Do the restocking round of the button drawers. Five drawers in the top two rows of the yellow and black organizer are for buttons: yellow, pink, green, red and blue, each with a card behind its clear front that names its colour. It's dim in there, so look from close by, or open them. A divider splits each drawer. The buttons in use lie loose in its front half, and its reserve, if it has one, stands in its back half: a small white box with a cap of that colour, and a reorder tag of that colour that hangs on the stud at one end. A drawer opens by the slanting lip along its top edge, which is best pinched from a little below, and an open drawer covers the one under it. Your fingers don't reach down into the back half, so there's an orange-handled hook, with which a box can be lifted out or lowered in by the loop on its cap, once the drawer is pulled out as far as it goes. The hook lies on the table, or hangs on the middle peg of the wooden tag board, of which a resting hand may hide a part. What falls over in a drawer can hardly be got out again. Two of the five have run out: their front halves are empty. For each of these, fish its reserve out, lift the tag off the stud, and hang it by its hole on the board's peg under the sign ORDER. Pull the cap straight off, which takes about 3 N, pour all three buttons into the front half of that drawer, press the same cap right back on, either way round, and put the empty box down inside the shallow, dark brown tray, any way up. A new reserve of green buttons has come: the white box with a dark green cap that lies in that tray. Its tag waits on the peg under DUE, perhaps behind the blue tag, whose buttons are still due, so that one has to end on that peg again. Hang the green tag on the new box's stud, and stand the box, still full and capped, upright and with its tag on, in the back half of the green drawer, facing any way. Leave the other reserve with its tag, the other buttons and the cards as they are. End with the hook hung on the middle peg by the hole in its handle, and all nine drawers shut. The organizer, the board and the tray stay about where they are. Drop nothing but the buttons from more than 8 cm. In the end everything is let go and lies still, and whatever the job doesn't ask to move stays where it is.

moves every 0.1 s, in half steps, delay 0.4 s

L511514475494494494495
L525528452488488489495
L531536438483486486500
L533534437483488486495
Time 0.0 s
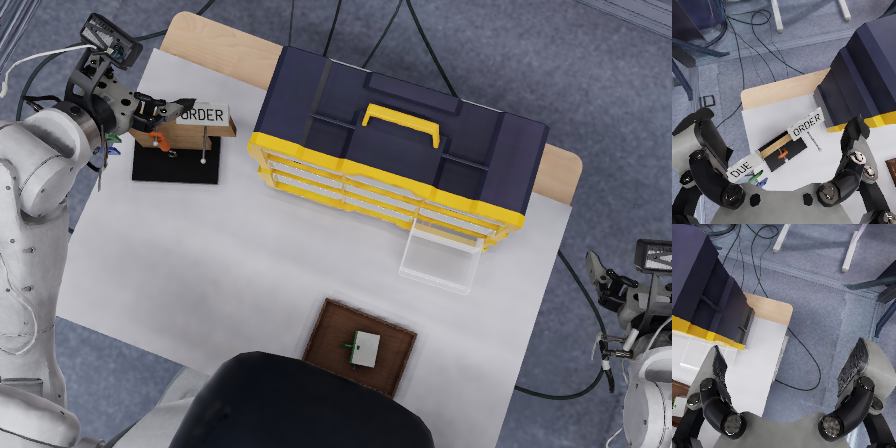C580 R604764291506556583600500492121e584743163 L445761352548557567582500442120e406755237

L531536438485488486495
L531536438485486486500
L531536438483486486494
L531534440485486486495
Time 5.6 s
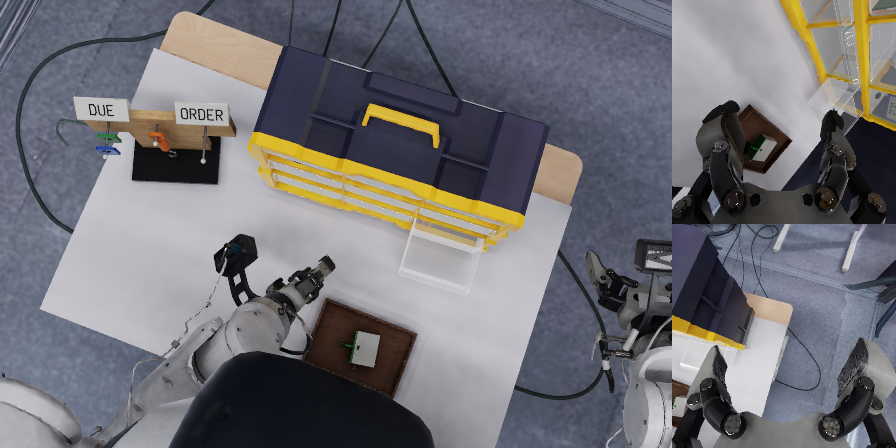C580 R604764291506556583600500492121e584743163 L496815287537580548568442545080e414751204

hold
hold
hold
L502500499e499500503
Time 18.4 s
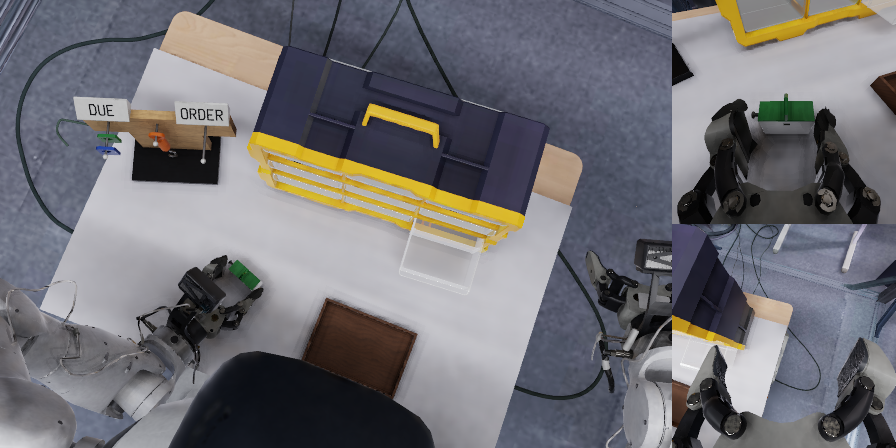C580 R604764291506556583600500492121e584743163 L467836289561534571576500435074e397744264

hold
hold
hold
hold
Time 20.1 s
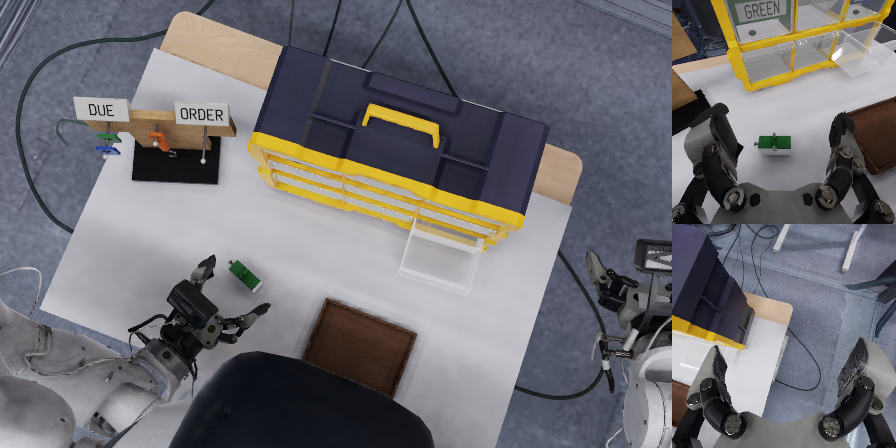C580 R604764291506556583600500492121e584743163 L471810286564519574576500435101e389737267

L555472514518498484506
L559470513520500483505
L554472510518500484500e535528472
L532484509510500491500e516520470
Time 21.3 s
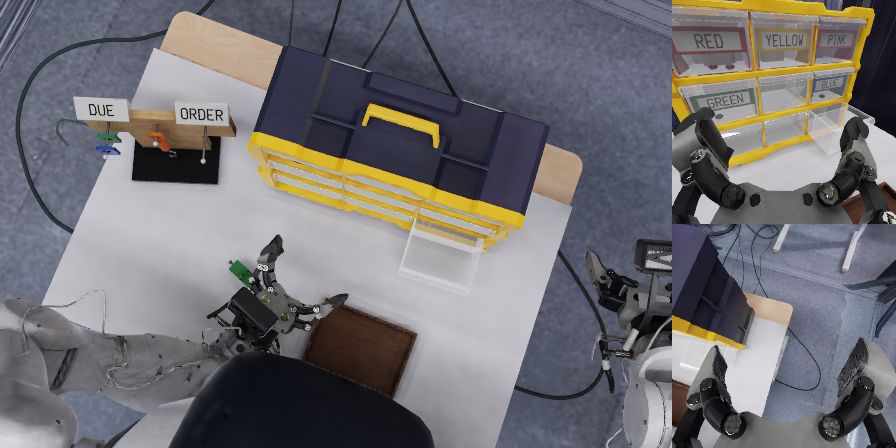C580 R604764291506556583600500492121e584743163 L500794291564475573575500434119e407751256

L514492504505500496500e510508480
L512492505e505508477
L502502506
hold
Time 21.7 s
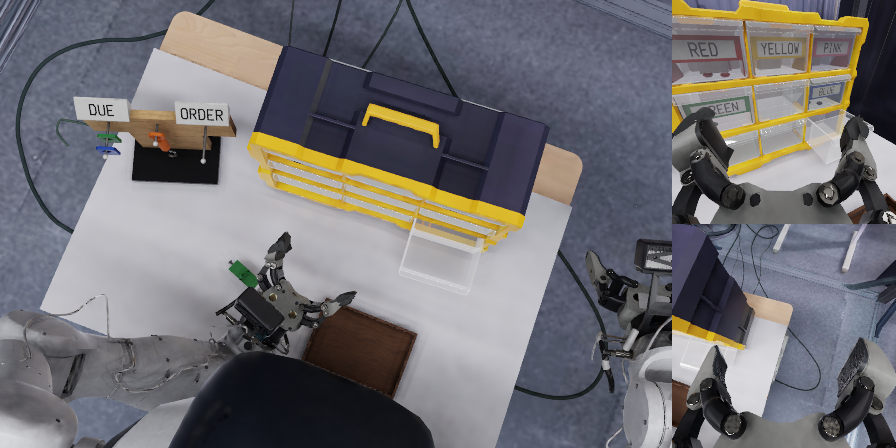C580 R604764291506556583600500492121e584743163 L502793292563471572575500434119e409753253

hold
hold
hold
L472500511487494504492
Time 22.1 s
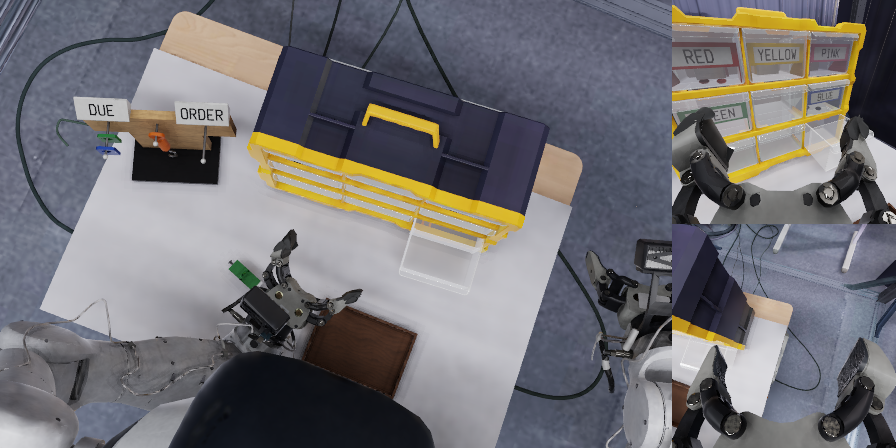C580 R604764291506556583600500492121e584743163 L504792293563469571575500434119e409754251

L445500524474490510492
L455496518482494508495
L459492517481494506490
L445496524471490509490
L457494518483494507494
L459492517483494507490
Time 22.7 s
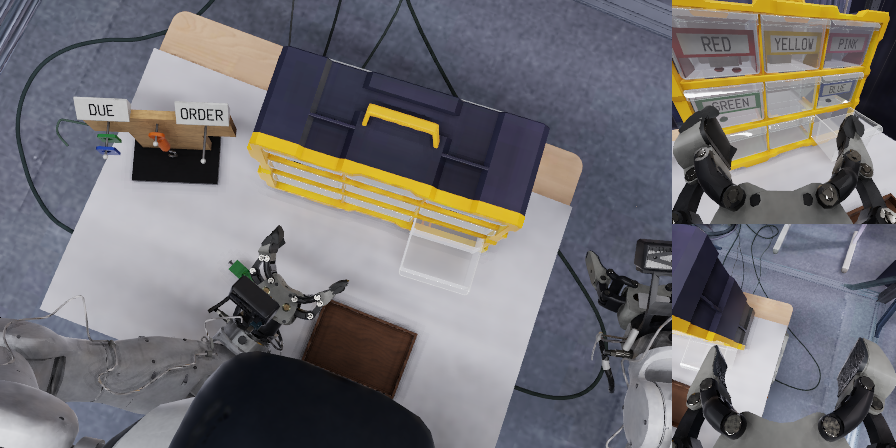C580 R604764291506556583600500492121e584743163 L499793295561479576578497437113e403751252

L445498524472490511490e440458504
L457494518482494508494e456468499
L457492518481492506489
L443498524472490511490
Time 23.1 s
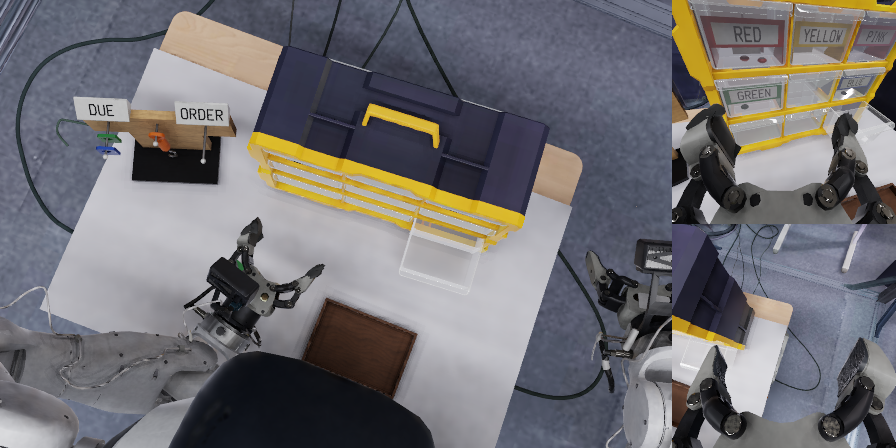C580 R604764291506556583600500492121e584743163 L489793299558496582581492442102e391745254

L460492519483494507494
L460490519483494507490
L443496524472490511491
L459488522485494507494
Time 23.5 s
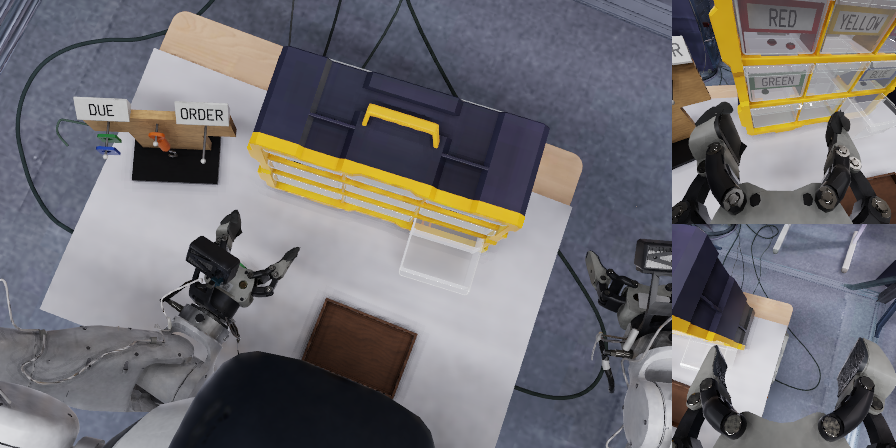C580 R604764291506556583600500492121e584743163 L479793304552515584585488449089e382737255

L463486522485494507489
L445496526472490511490
L462488525485494507494
L464486524485494507490
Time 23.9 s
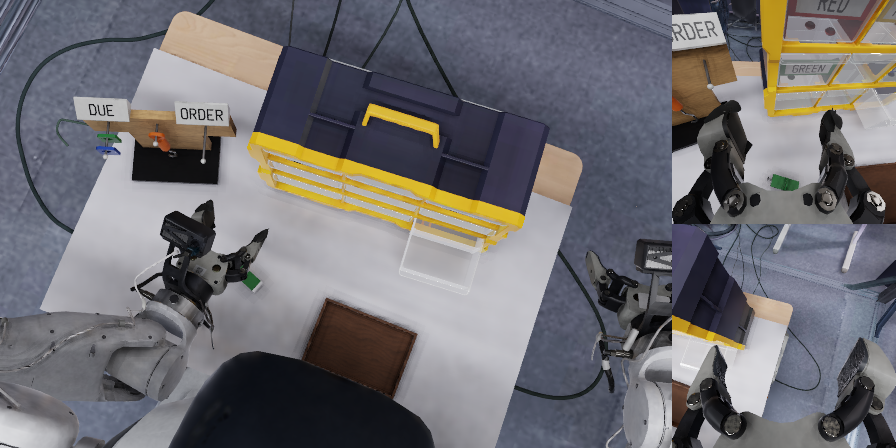C580 R604764291506556583600500492121e584743163 L469793307546532583589486456077e374728258

L445496524472490511490
L462486525485494507494
L464486524485496507490
L445496524472492511490
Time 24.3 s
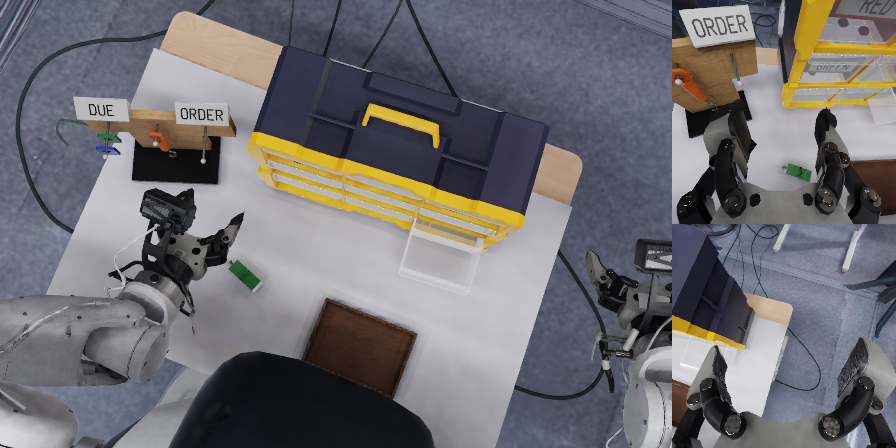C580 R604764291506556583600500492121e584743163 L460793311540547579592485463066e369718260

L461486529488494508494
L463484529487494506495
L445494524472490511500
L459486530486494509500
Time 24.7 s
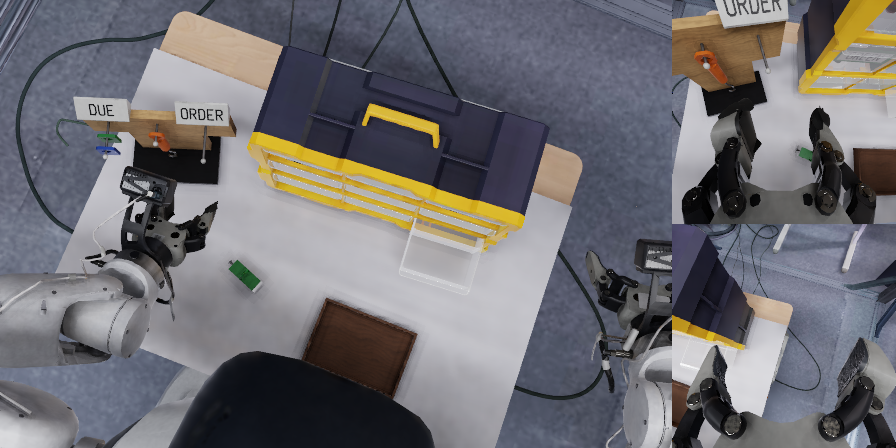C580 R604764291506556583600500492121e584743163 L450793314532563571594486470053e366708262

L463486529487494506500
L445496524474490510500
L457488530486492509500
L460486532486494509500
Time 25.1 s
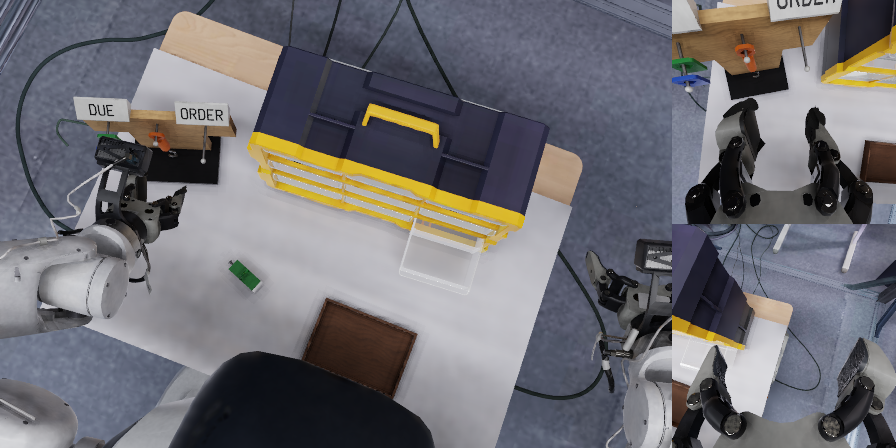C580 R604764291506556583600500492121e584743163 L441792319523575562597488478047e363698263

L445496524472492511500
L458488532486492509500
L465488530489492506500
L460496519482492508500
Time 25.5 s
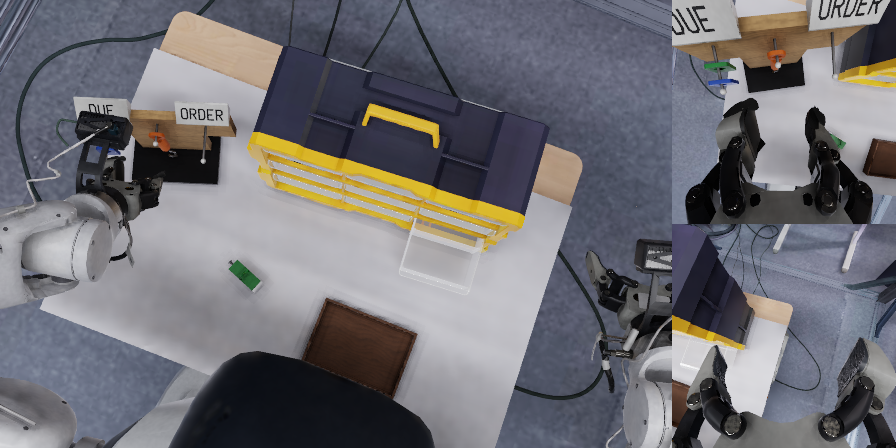C580 R604764291506556583600500492121e584743163 L433792322517583553598491483047e363693263

L458494528486492509500
L477494520493496504500
L486502515494498502500
L490510514494498502500
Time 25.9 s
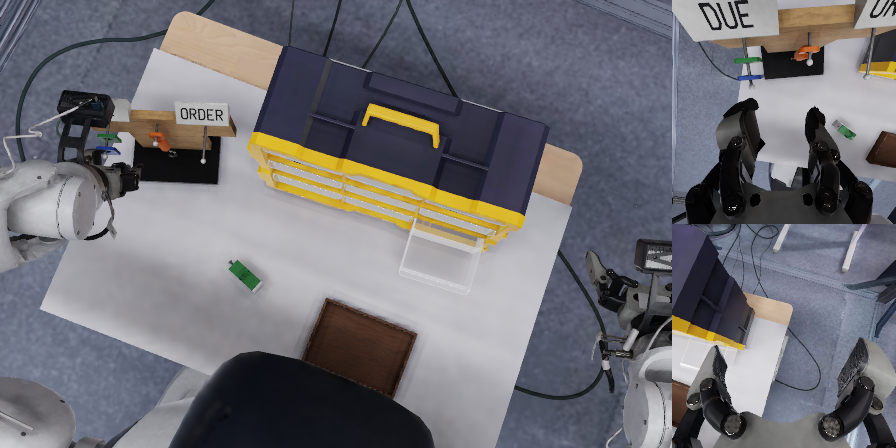C580 R604764291506556583600500492121e584743163 L425792325509592539599495489047e363691264

L490512516
L493510511496498501500
L492510509
L495508510498498501500
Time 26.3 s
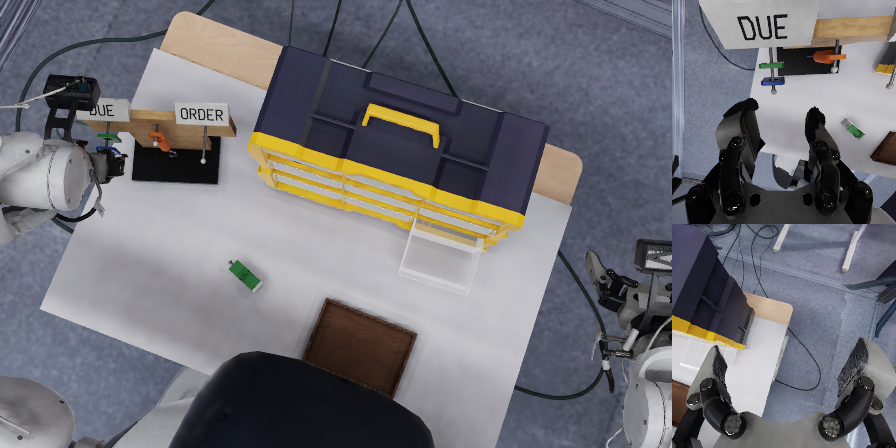C580 R604764291506556583600500492121e584743163 L418792328503595530600499493047e363692265

L494508506496498501500
L494508506
L497504505
hold
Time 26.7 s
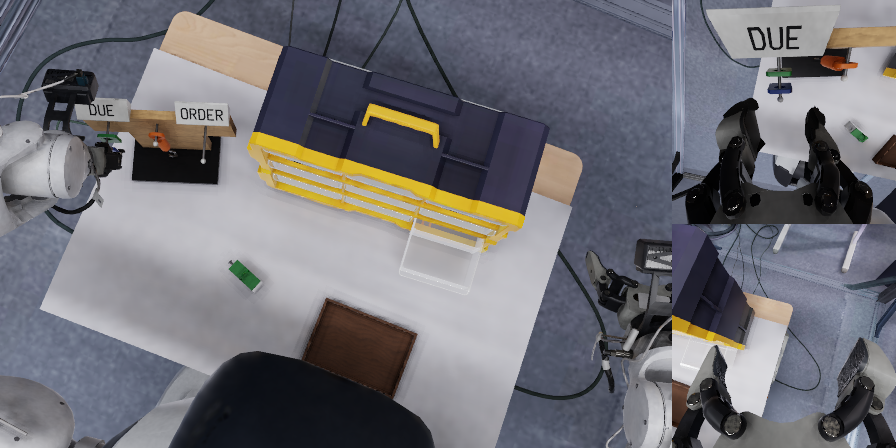C580 R604764291506556583600500492121e584743163 L416794330502596528600500494047e364695266

hold
hold
Le504488513
Le509474520
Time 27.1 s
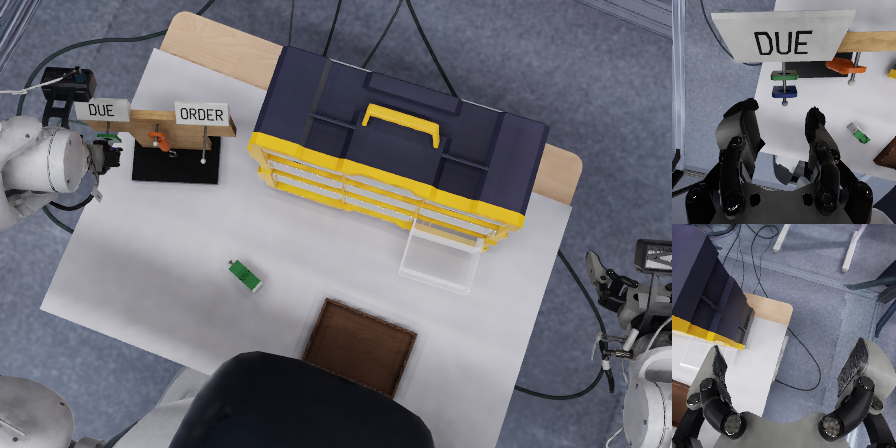C580 R604764291506556583600500492121e584743163 L415796331501596527600500495047e365696266

L496496508e510466524
L497492509e512466524
L497492509e514462525
L501492508e519456532
L501492508e526446536
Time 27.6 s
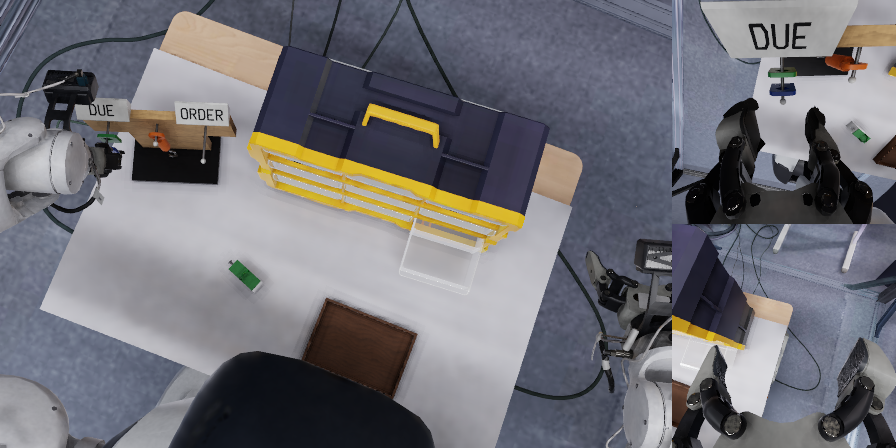C580 R604764291506556583600500492121e584743163 L416797330502597526600500495047e365694268

L497492509e531440538
L494492508e537442537
L494494506e530456528
L495496504
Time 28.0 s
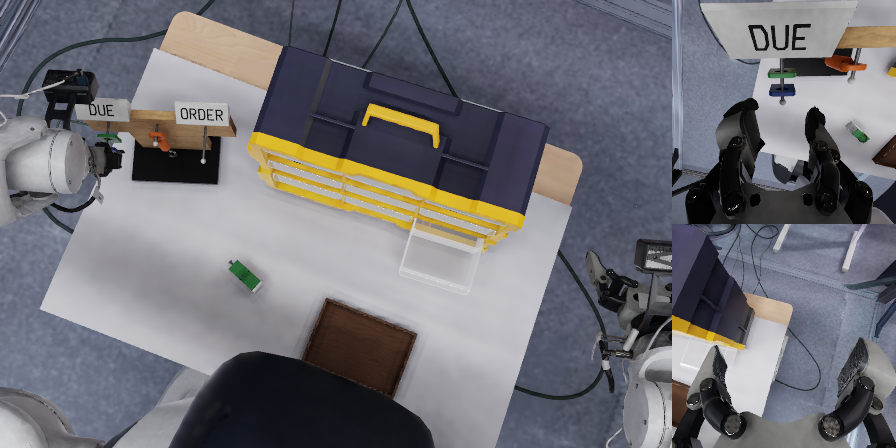C580 R604764291506556583600500492121e584743163 L416797330502597526600499495047e368686273

hold
hold
hold
L501516504
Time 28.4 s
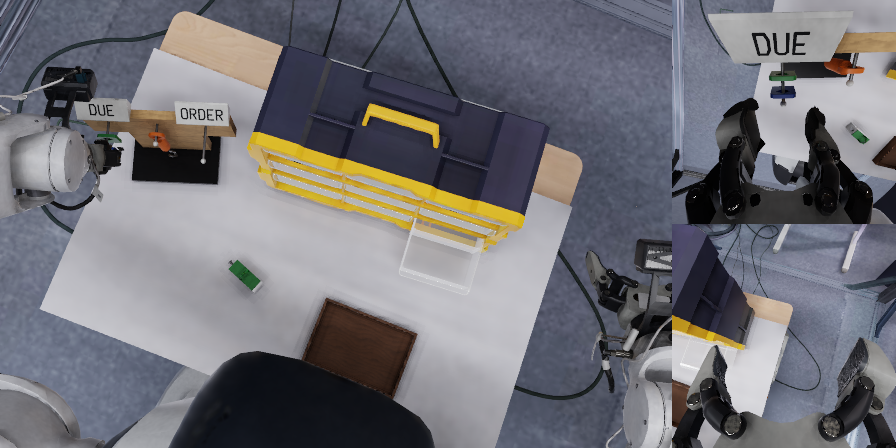C580 R604764291506556583600500492121e584743163 L415796331502596527600500495047e374676280

L502528506
L499532503
L499526503
L499522503
L499518503
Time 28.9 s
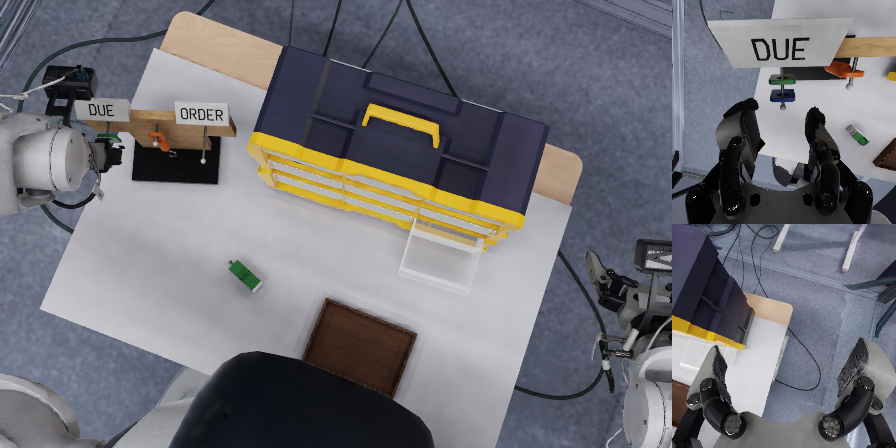C580 R604764291506556583600500492121e584743163 L416797332502596527600500495047e376675282

L501516502
L501516502
L501516502
L498512501
